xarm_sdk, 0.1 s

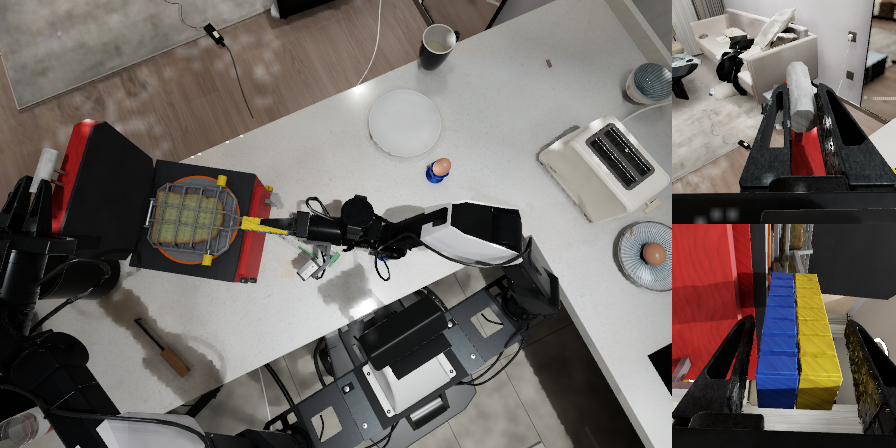R 411 100 229, 60 80 0, 0 0 100, 52. L 543 314 466, 77 -63 7, -63 -77 -11, 16. Camera 246 45 865, 15 -9 -98, -50 -86 0
right.set_servo_cartesian([410.8, 100.1, 228.9, 89.8, 0.1, 143.1])
right.set_gripper_position(438)
left.set_servo_cartesian([543.2, 313.7, 466.1, -57.0, -82.7, -162.2])
left.set_gripper_position(135)

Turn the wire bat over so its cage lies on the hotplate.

right.set_servo_cartesian([410.2, 100.8, 227.7, 90.0, 0.3, 143.2])
right.set_gripper_position(81)
left.set_servo_cartesian([547.2, 313.7, 460.9, -56.2, -83.2, -162.9])
left.set_gripper_position(17)
